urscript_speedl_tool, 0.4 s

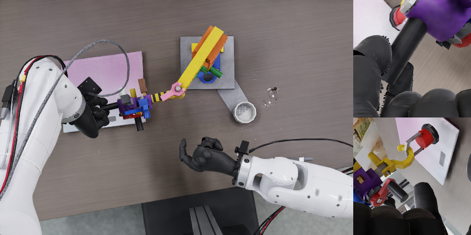R 41 991 10, -42 88 22, 85 46 -25, 40, tips 3 -115 199, 9 -171 195, -2 -123 118, 10 -123 107, 23 -120 99. L -194 956 101, 29 80 53, 20 49 -85, 13, tips -15 129 193, -17 151 191, -27 122 117, -12 121 111, 6 120 104. Camera 1167, 0 100 8, 100 0 0

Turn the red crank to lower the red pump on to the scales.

speedl(in_tool([-0.028, -0.105, 0.067, 0.12, 0.66, -0.32]), a=5) # right
rq_move(139) # right
set_thumb([0.000, 0.000, 0.000]) # right
set_index([0.000, 0.000, 0.000]) # right
set_middle([0.000, 0.000, 0.000]) # right
set_ring([0.000, 0.000, 0.000]) # right
set_little([0.000, 0.000, 0.000]) # right
speedl(in_tool([-0.041, -0.064, 0.024, -0.06, 0.09, 0.13]), a=5) # left
rq_move(255) # left
set_thumb([0.000, 0.000, 0.000]) # left
set_index([0.000, 0.000, 0.000]) # left
set_middle([0.000, 0.000, 0.000]) # left
set_ring([0.000, 0.000, 0.000]) # left
set_little([0.000, 0.000, 0.000]) # left
